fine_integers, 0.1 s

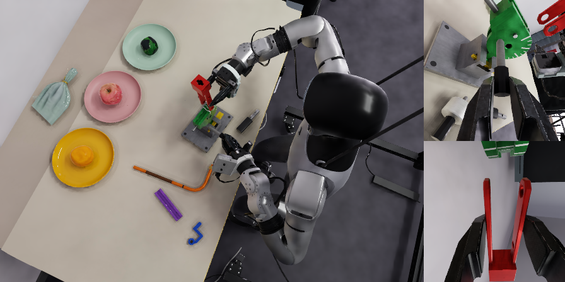R 310 -18 202, 30 95 -8, -95 31 9, 35. L 225 39 117, 76 -57 -31, -11 -58 80, 15. Camera 153 304 972, 12 -27 -96, -91 -40 0
30985,-1783,20153,-9731,14610,10180,3545,22546,3926,11728,19864,3641,9878,1481

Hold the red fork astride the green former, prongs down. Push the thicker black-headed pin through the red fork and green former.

30734,-1553,19801,-10449,13795,10340,0,22136,2435,11435,19208,3982,9438,0
